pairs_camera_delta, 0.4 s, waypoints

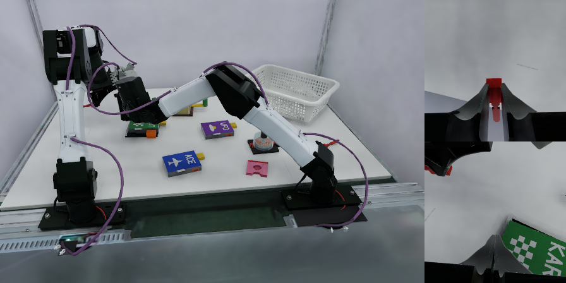R -293 -111 1067, -43 -33 84, 90 -24 37, 3. L -413 -142 1124, 7 70 71, 36 65 -67, 16. Camera 607, 0 -83 -56

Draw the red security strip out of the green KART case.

R: position x=+0 y=+1 z=+1 rotation rx=+0.0 ry=+0.1 rz=-0.1 grip=+1 | L: position x=-11 y=+52 z=+20 rotation rx=-9.1 ry=+0.5 rz=-1.4 grip=-16
